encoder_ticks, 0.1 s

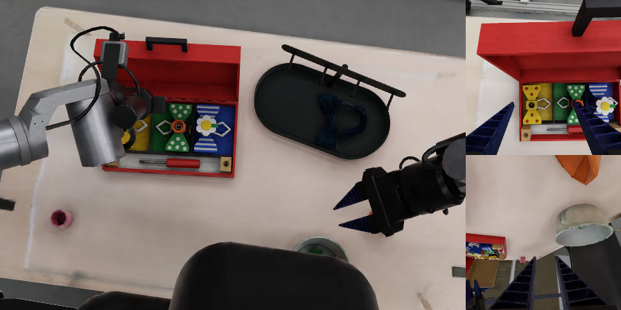R joints -28 -47 34 -71 -96 79 -22, 253 -183 116, -25 58 -78, -91 -42 -1, 31. L joints -51 62 -71 -103 38 58 14, 421 249 147, 44 4 -90, 9 -100 0, 91. Camera 137 10 1222, 18 2 -98, 14 -99 0
1728,1515,2437,1245,959,2946,1799,31,1464,2752,1239,875,2480,2707,2213,91

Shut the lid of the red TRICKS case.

1728,1515,2437,1245,959,2946,1799,30,1413,2731,1284,859,2520,2782,2227,96
